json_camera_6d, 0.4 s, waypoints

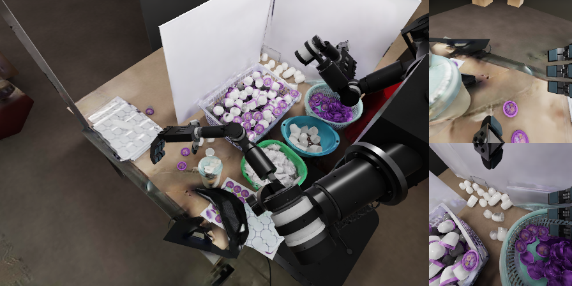R 557 -398 1360, -60 -13 79, -44 -77 -46, 114, tips -112 -40 144, -161 -173 131, -136 -196 130, -110 -214 123. L -141 48 1213, 18 86 48, -91 33 -24, 114, tips -112 41 144, -160 174 130, -135 195 130, -108 214 122. Camera 1208, 0 -51 -86
{"right": {"position": [0.557, -0.398, 1.360], "rotation": [-0.671, 0.622, -0.403, -0.440, -0.772, -0.459], "gripper": 0.114, "thumb": [-0.112, -0.040, 0.144], "index": [-0.161, -0.173, 0.131], "middle": [-0.136, -0.196, 0.130], "ring": [-0.110, -0.214, 0.123]}, "left": {"position": [-0.141, 0.048, 1.213], "rotation": [0.367, 0.396, -0.842, -0.913, 0.326, -0.244], "gripper": 0.114, "thumb": [-0.112, 0.041, 0.144], "index": [-0.160, 0.174, 0.130], "middle": [-0.135, 0.195, 0.130], "ring": [-0.108, 0.214, 0.122]}}

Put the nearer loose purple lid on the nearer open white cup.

{"right": {"position": [0.557, -0.398, 1.360], "rotation": [-0.670, 0.623, -0.403, -0.442, -0.771, -0.458], "gripper": 0.114, "thumb": [-0.112, -0.040, 0.144], "index": [-0.161, -0.173, 0.131], "middle": [-0.136, -0.195, 0.131], "ring": [-0.109, -0.214, 0.123]}, "left": {"position": [-0.145, 0.066, 1.243], "rotation": [0.427, 0.401, -0.810, -0.882, 0.384, -0.275], "gripper": 0.099, "thumb": [-0.112, 0.047, 0.142], "index": [-0.148, 0.159, 0.135], "middle": [-0.121, 0.179, 0.136], "ring": [-0.097, 0.199, 0.127]}}
